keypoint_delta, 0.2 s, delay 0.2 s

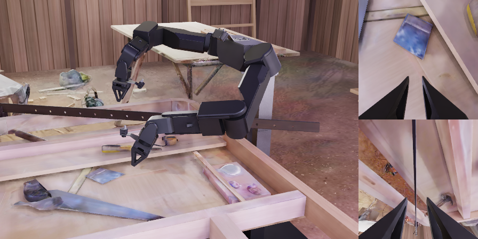R -279 599 1933, -17 98 3, -18 0 -98, 39. L -170 719 1491, -45 90 0, 15 7 99, 27. Camera 785, 0 34 94, 100 0 0

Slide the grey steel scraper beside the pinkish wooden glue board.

R500500500501500504499500495 L417509517462483484491489475
